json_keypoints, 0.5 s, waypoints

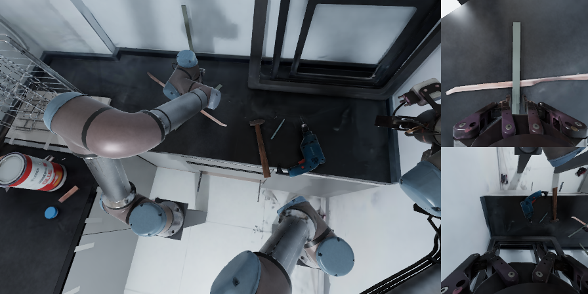R 379 -385 429, 49 -2 -87, 1 100 -1, 87. L 610 281 33, 0 0 -100, 56 83 0, 33. Camera 76 -4 967, 29 14 -95, 17 -98 -9
{"right": {"points": [320.4, -382.7, 533.5, 378.2, -438.1, 429.3, 379.1, -331.2, 427.9]}, "left": {"points": [609.9, 281.4, 152.9, 625.2, 303.1, 32.9, 595.6, 259.2, 32.9]}}

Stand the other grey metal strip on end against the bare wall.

{"left": {"points": [609.5, 279.1, 133.5, 624.4, 300.7, 13.5, 595.2, 257.3, 13.5]}}
